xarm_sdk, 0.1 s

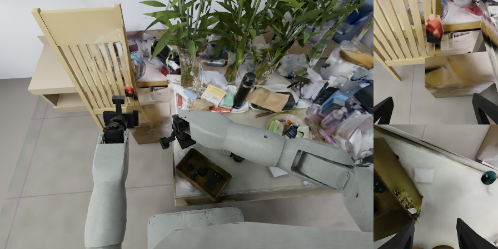R 464 29 537, 0 -1 -100, 94 35 0, 47. L 596 288 611, 78 8 -62, -1 -99 -14, 89. Base. Head -6 63. Camera 162 52 1324, 44 -5 -90, -10 -100 1
right.set_servo_cartesian([464.0, 28.7, 537.1, -179.9, 0.3, 110.2])
right.set_gripper_position(440)
left.set_servo_cartesian([595.7, 287.7, 611.2, -167.2, -50.4, -10.6])
left.set_gripper_position(845)
base.move(0.0, 0.0, 0.0)
head.move(-5.9, 63.4)

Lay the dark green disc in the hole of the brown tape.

right.set_servo_cartesian([499.4, 52.5, 521.0, -179.4, 0.5, 105.3])
right.set_gripper_position(439)
left.set_servo_cartesian([595.8, 287.7, 611.1, -167.1, -50.5, -10.7])
